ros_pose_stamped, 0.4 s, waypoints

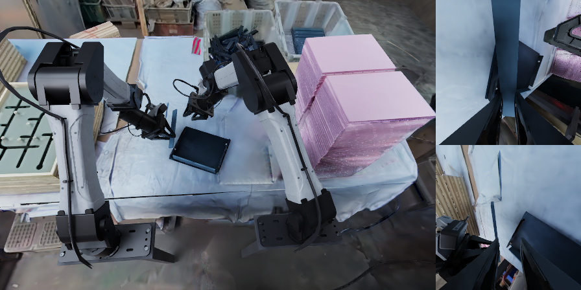R 453 46 106, 4 63 -78, -4 -78 -63, 36. L 376 120 84, -2 -64 -77, -5 -77 64, 21. Camera -72 -4 768, 50 -7 -86, -7 -100 4
right_pose: {position: {x: 0.4526, y: 0.0465, z: 0.1062}, orientation: {x: -0.943, y: 0.027, z: -0.012, w: 0.332}}
right_gripper: {position: 0.0355}
left_pose: {position: {x: 0.3761, y: 0.1199, z: 0.0845}, orientation: {x: 0.941, y: -0.028, z: -0.001, w: 0.338}}
left_gripper: {position: 0.0215}

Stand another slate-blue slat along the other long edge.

right_pose: {position: {x: 0.4614, y: 0.0547, z: 0.1142}, orientation: {x: -0.928, y: 0.005, z: -0.007, w: 0.373}}
right_gripper: {position: 0.0352}
left_pose: {position: {x: 0.3852, y: 0.1021, z: 0.0906}, orientation: {x: 0.926, y: -0.004, z: -0.001, w: 0.377}}
left_gripper: {position: 0.0000}
